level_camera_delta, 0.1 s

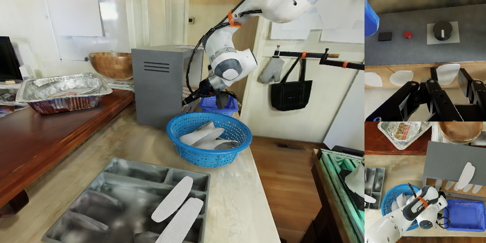R 23 286 781, -69 64 33, -44 -1 -90, 31. Camera 401, 2 44 90, 100 -4 0

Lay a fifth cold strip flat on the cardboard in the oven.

R483496519501500501490
